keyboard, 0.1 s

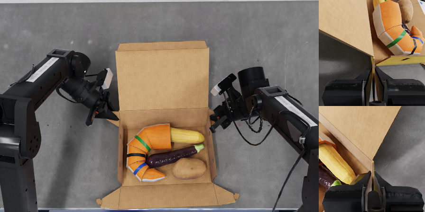R 146 794 371, -49 85 21, 69 23 69, 2. L -137 800 373, 65 70 -30, -8 -32 -94, 3. Camera 848, -1 89 46, 100 1 0

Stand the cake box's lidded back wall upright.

R> s2 i2 q1 x2 L> r1 s2 i2 q3 j1 x3
